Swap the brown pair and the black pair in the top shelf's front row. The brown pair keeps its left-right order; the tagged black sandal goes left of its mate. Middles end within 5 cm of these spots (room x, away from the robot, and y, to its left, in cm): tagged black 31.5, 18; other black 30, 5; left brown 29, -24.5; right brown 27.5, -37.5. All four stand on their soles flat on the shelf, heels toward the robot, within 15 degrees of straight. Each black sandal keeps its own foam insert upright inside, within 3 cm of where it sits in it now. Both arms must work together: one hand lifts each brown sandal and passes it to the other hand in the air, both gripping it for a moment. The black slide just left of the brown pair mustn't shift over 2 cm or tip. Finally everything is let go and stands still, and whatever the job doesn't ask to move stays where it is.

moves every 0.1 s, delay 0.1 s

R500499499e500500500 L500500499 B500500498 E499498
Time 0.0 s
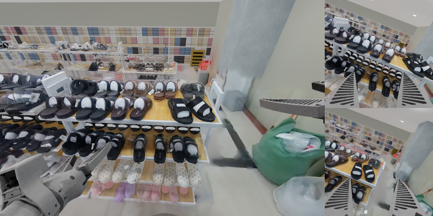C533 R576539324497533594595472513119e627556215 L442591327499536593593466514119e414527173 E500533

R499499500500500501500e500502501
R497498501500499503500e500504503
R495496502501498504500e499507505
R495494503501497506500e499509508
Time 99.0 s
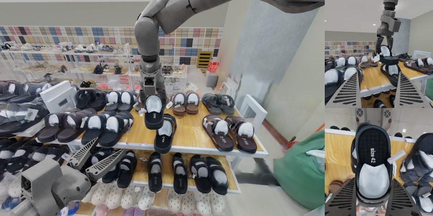C533 R489581389500596528400500500096e556483316 L457583327537512592593500463105e400531182 E500533

R465507489e474510498
R486505496e489505499
R497503500
R501502501
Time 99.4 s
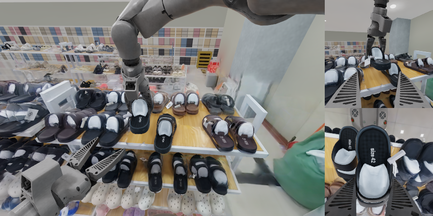C533 R472582384498596528400499497096e544487316 L457583327537512592593500463105e400531182 E500533

R501502500
R501502500
R501503500
R501502500
hold
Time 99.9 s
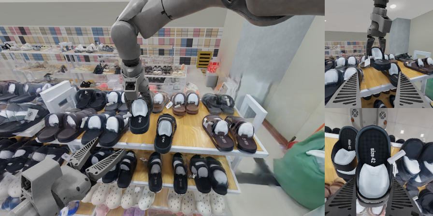C533 R472583384498596528400499497096e544487316 L457583327537512592593500463105e400531182 E500533

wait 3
R500506501
R500512501500500501490
R500514500
R502513502
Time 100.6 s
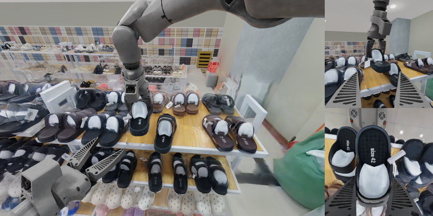C533 R472586384497596527400498498096e544488316 L457583327537512592593500463105e400531182 E500533

R502513503e505513507
R501514503e506516507
R501510501
R501509501499500501490
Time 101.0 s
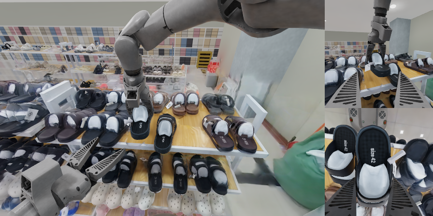C533 R473592384497596528400498498096e545492318 L457583327537512592593500463105e400531182 E500533

R500511502
R500509502
R501509503
R501511503
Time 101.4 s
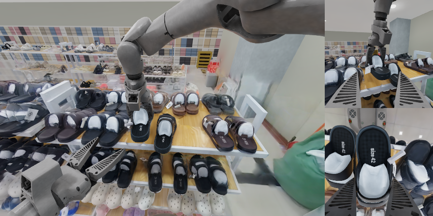C533 R472595384496596526400497498096e546494319 L457583327537512592593500463105e400531182 E500533

R501509502e503511504
R500510501e503513504
R500513501
R501509501
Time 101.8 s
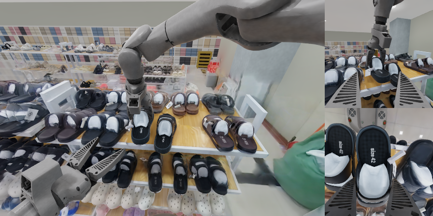C533 R473600384496596526400497498096e546498320 L457583327537512592593500463105e400531182 E500533

R500509502
R500512502
R500509502
R500509502e502512503
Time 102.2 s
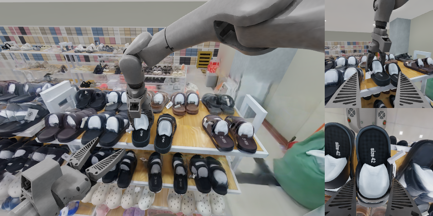C533 R472604384496596526400497498096e546501321 L457583327537512592593500463105e400531182 E500533

R501512503e503515504
R501510501
R500507501
R499507502
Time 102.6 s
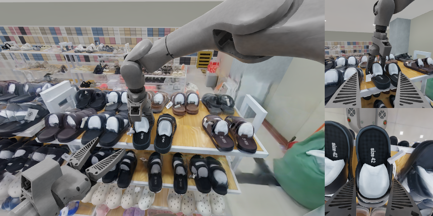C533 R473609384497596526400497498096e547505322 L457583327537512592593500463105e400531182 E500533

R499508502
R500508502
R500504502501500500518
R500501502501500500518e502506501
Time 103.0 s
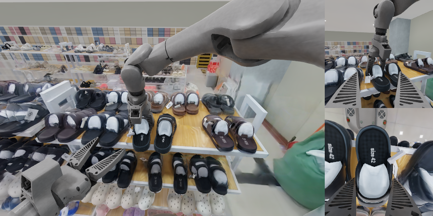C533 R472611384496596526400497498096e547506322 L457583327537512592593500463105e400531182 E500533

R500500502501499499516e502506501
hold
hold
hold
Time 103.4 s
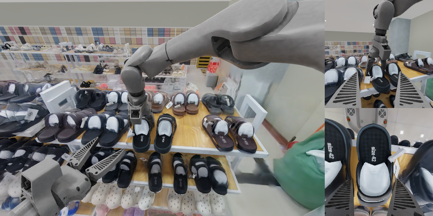C533 R473612385497596527400497498111e547508322 L457583327537512592593500463105e400531182 E500533

hold
R500489500
R500478500
R504463498
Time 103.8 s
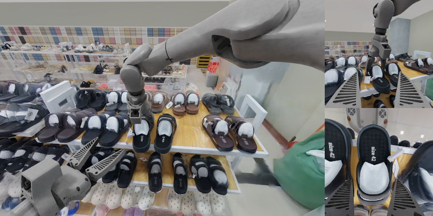C533 R473610384497596527400498497111e548506322 L457583327537512592593500463105e400531182 E500533

R507454495
R514450491500501501509
R519450486500501501509
R522450485501501500505
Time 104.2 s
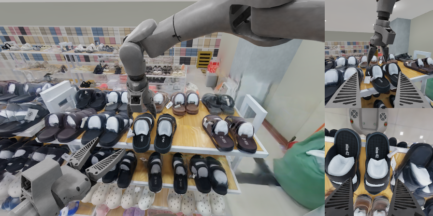C533 R476593380497596526400497496116e553495320 L457583327537512592593500463105e400531182 E500533

R522450486e522453482
R519457488e517458481
R516462491
R509479494
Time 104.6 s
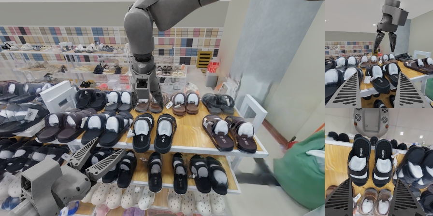C533 R484576375497596527400498497118e561480315 L457583327537512592593500463105e400531182 E500533

R504492498
R500498498
R500499498
R500499498
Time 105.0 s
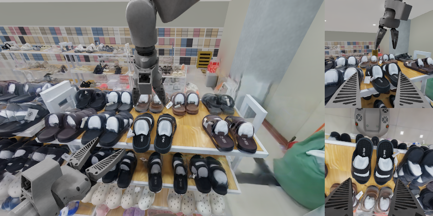C533 R485572374497596528400498497118e563477314 L457583327537512592593500463105e400531182 E500533

hold
hold
hold
hold
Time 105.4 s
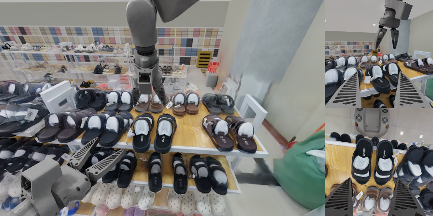C533 R486572374497596527400498498118e563477313 L457583327537512592593500463105e400531182 E500533

hold
hold
hold
hold
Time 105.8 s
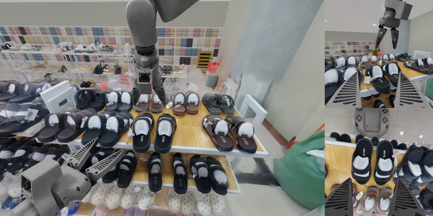C533 R486572374497596527400497498118e563476313 L457583327537512592593500463105e400531182 E500533

hold
hold
hold
hold
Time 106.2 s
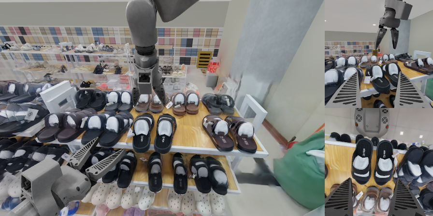C533 R486572374497596527400497498118e563476313 L457583327537512592593500463105e400531182 E500533

done
